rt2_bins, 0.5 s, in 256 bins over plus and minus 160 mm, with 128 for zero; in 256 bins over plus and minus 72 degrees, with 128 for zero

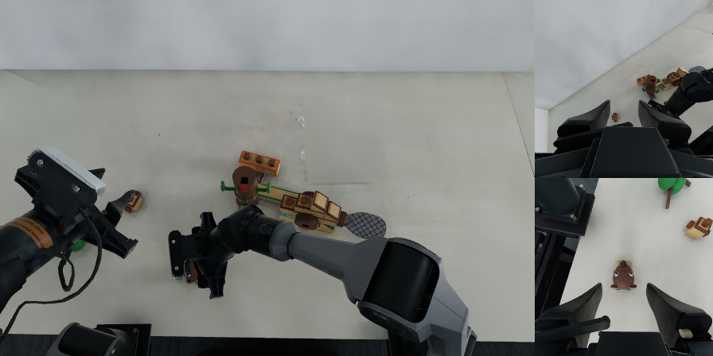R 163 146 73, -8 46 -89, 98 19 1, 69. L 206 221 366, 72 -25 -64, -52 -81 -27, 44. Camera 2 2 849, 42 1 -91, 1 -100 0

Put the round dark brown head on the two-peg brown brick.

0 125 138 109 134 129 130 78 128 128 128 128 128 128 141
